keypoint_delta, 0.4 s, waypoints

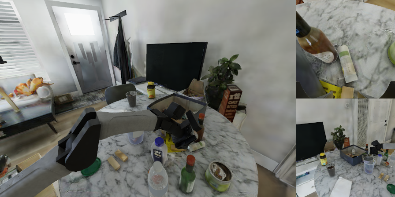R 151 462 393, 69 71 16, 5 17 -98, 46. Camera 511, -2 45 89, 100 5 0

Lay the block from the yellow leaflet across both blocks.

R499522502494506502494506493
